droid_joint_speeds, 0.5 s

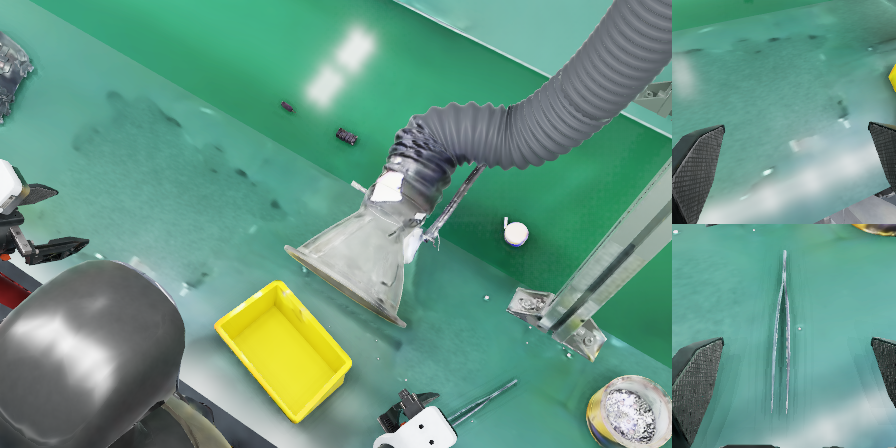R joints 18 -22 8 -30 34 20 -41, 237 -239 26, 80 -38 -46, -41 -91 3, 82. L joints 22 39 72 -47 -20 72 -79, 163 278 164, 75 -32 -58, -35 -93 7, 82. Camera 14 -213 964, 36 24 -90, 55 -83 0

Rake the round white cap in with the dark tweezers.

[-0.01, -0.02, 0.05, 0.01, 0.03, -0.03, -0.07, 0.00, 0.00, 0.00, 0.00, 0.00, 0.00, 0.00, 0.00, 0.00]
